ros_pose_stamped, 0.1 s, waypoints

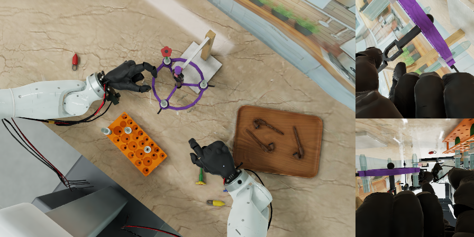R 410 -145 119, -28 77 -57, -63 -60 -50, 31, tips -31 -114 188, -12 -158 201, -24 -119 109, -11 -114 98, 0 -120 88. L 491 77 169, 17 -98 1, 98 17 0, 26, tips -42 135 200, -32 162 194, -32 128 106, -16 126 95, -5 130 83. Camera 352 -123 1292, 9 6 -99, 61 -79 0
right_pose: {position: {x: 0.4099, y: -0.1448, z: 0.1193}, orientation: {x: -0.850, y: 0.246, z: 0.276, w: 0.376}}
right_gripper: {position: 0.0311}
right_thumb: {thumb_x: -0.0310, thumb_y: -0.1144, thumb_z: 0.1875}
right_index: {index_x: -0.0120, index_y: -0.1577, index_z: 0.2008}
right_middle: {middle_x: -0.0241, middle_y: -0.1191, middle_z: 0.1085}
right_ring: {ring_x: -0.0112, ring_y: -0.1136, ring_z: 0.0984}
right_little: {little_x: 0.0000, little_y: -0.1203, little_z: 0.0883}
left_pose: {position: {x: 0.4911, y: 0.0769, z: 0.1687}, orientation: {x: 0.454, y: 0.540, z: -0.455, w: 0.543}}
left_gripper: {position: 0.0260}
left_thumb: {thumb_x: -0.0415, thumb_y: 0.1347, thumb_z: 0.2001}
left_index: {index_x: -0.0324, index_y: 0.1621, index_z: 0.1939}
left_middle: {middle_x: -0.0321, middle_y: 0.1281, middle_z: 0.1056}
left_ring: {ring_x: -0.0158, ring_y: 0.1260, ring_z: 0.0950}
left_little: {little_x: -0.0052, little_y: 0.1303, little_z: 0.0831}

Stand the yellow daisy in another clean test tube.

right_pose: {position: {x: 0.4055, y: -0.1527, z: 0.1149}, orientation: {x: -0.888, y: 0.204, z: 0.233, w: 0.339}}
right_gripper: {position: 0.0319}
right_thumb: {thumb_x: -0.0295, thumb_y: -0.1150, thumb_z: 0.1874}
right_index: {index_x: -0.0115, index_y: -0.1567, index_z: 0.2003}
left_pose: {position: {x: 0.4904, y: 0.0764, z: 0.1681}, orientation: {x: 0.453, y: 0.540, z: -0.456, w: 0.543}}
left_gripper: {position: 0.0285}
left_thumb: {thumb_x: -0.0405, thumb_y: 0.1353, thumb_z: 0.2000}
left_index: {index_x: -0.0318, index_y: 0.1611, index_z: 0.1935}
